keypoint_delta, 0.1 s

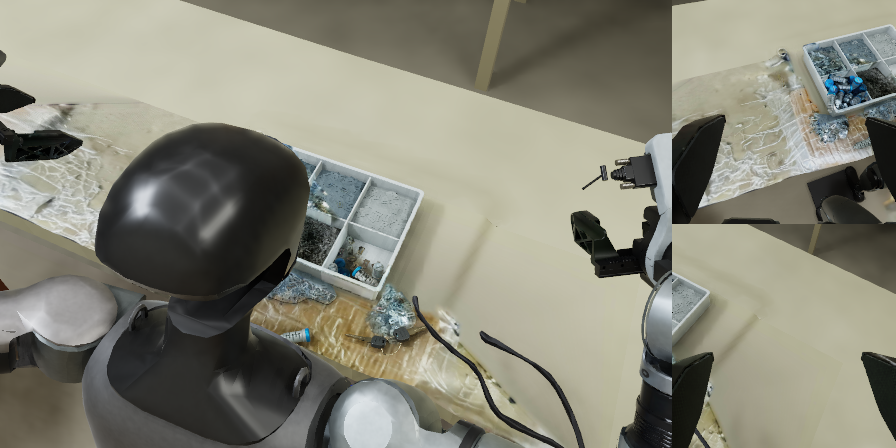R 254 463 332, -3 59 80, 100 -6 7, 82. L -287 478 459, 58 58 57, 72 -3 -70, 82. Camera 715, 0 82 57, 100 0 0

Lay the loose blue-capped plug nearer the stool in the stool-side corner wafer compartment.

R489494538495521479485488513
